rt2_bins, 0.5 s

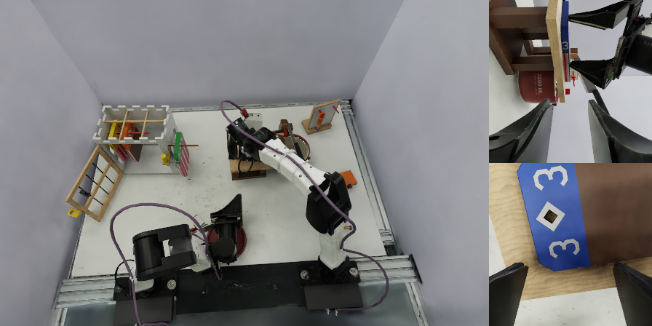R 402 -67 158, 57 -5 -82, -13 -99 -3, 86. L 237 -12 144, 100 -1 0, 0 0 100, 34. Camera -99 -21 995, 49 -3 -87, -7 -100 -1

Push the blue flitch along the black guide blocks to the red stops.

0 140 136 129 126 123 71 42 128 128 128 128 128 128 156
